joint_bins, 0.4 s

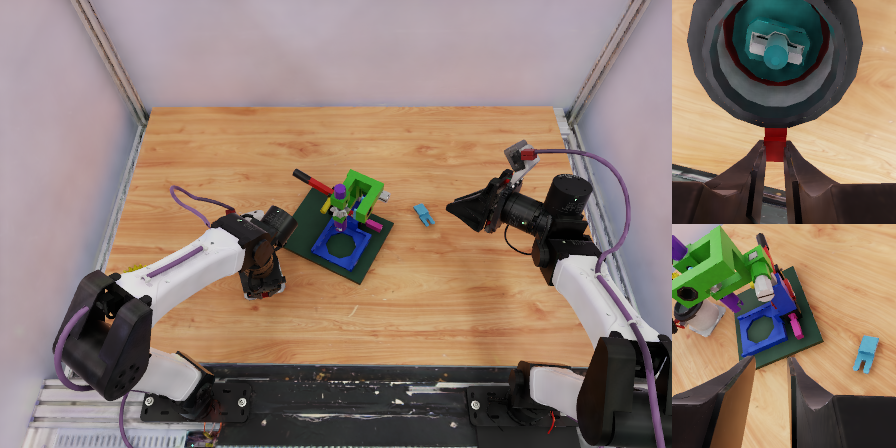R joints -4 68 38 13 -54 9, 322 -184 214, 61 78 -18, 68 -62 -40, 26. L joints -33 81 51 -51 -15 -50, 206 188 72, 26 13 -96, 31 -95 -4, 14. Camera -172 22 954, 52 2 -86, 1 -100 -2

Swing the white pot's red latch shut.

128 128 128 128 128 128 79 144 151 149 109 149 142 0
